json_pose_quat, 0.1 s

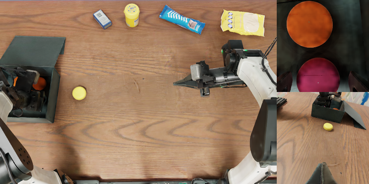R 312 -94 175, -3 95 -30, 98 9 19, 0. L 315 388 33, 37 -9 -92, -18 -98 3, 63. Camera 31 31 906, 33 -1 -94, -1 -100 1
{"right": {"position": [0.312, -0.094, 0.175], "rotation": [0.384, -0.501, -0.630, -0.452], "gripper": 0.000}, "left": {"position": [0.315, 0.388, 0.033], "rotation": [0.031, 0.977, -0.084, 0.193], "gripper": 0.063}}

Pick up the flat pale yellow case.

{"right": {"rotation": [0.385, -0.501, -0.630, -0.452]}, "left": {"position": [0.330, 0.397, 0.109], "rotation": [-0.002, 0.968, -0.092, 0.234], "gripper": 0.064}}
